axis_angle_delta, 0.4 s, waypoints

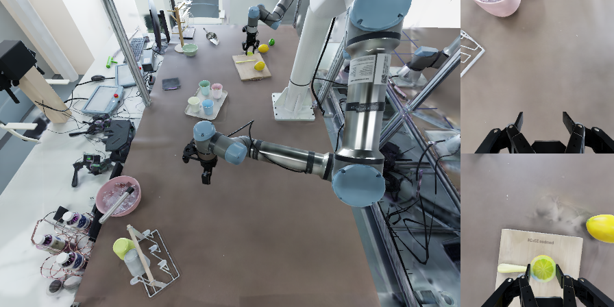R 271 -552 70, 2 0 -100, -94 -34 -2, 57. L 498 635 161, 0 0 -100, -18 -98 0, 87. Camera 400 1125 1028, 1 -58 -82, -100 -2 0

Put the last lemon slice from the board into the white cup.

right position: 8.8 13.4 10.2; rotation: 0.39 -0.92 0.00 5.9; gripper: 1.6
left gripper: 8.8
